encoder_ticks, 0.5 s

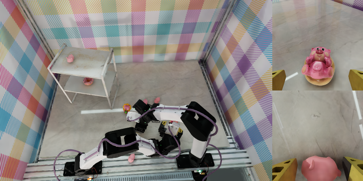R joints 49 103 58 -26 -10 -25, 227 -7 21, 8 34 -94, 97 -26 -1, 60. L joints -83 133 73 31 -49 -20, 195 -209 47, 82 -47 -32, -50 -86 -3, 78. Camera -161 28 977, 56 -3 -83, -6 -100 0
2604,3226,2711,1752,1936,1767,60,1107,3558,2876,2406,1487,1818,78

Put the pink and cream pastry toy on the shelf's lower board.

2555,3115,2789,1579,1935,1777,61,1107,3558,2876,2406,1485,1818,78
